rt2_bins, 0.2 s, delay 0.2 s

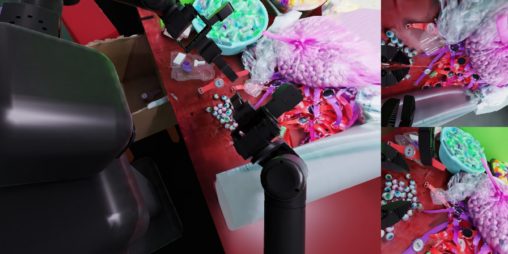R 441 40 149, 40 61 -69, 44 -78 -44, 53. L 462 141 144, 45 -67 -60, -28 -74 61, 3. Camera 153 -173 751, 16 33 -93, 90 -44 0

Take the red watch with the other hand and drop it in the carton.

0 143 114 121 89 136 151 109 90 158 125 153 123 88 255
